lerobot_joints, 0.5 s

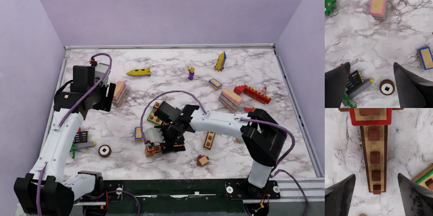R joints 57 104 70 -41 -16 -47, 179 6 38, -10 34 -93, 96 27 0, 64. L joints -8 66 65 -48 -1 9, 295 276 200, 65 -7 -75, -23 -97 -11, 65. Camera -166 52 944, 50 -1 -87, -1 -100 0
{"right_j1.pos": 56.9, "right_j2.pos": 104.1, "right_j3.pos": 69.9, "right_j4.pos": -41.4, "right_j5.pos": -15.7, "right_j6.pos": -46.9, "right_grip.pos": 75, "left_j1.pos": -8.3, "left_j2.pos": 66.0, "left_j3.pos": 65.3, "left_j4.pos": -47.5, "left_j5.pos": -1.0, "left_j6.pos": 9.2, "left_grip.pos": 76}

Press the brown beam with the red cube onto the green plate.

{"right_j1.pos": 57.0, "right_j2.pos": 105.1, "right_j3.pos": 67.7, "right_j4.pos": -38.0, "right_j5.pos": -15.8, "right_j6.pos": -47.0, "right_grip.pos": 76, "left_j1.pos": -8.3, "left_j2.pos": 66.0, "left_j3.pos": 65.3, "left_j4.pos": -47.5, "left_j5.pos": -1.0, "left_j6.pos": 9.2, "left_grip.pos": 76}
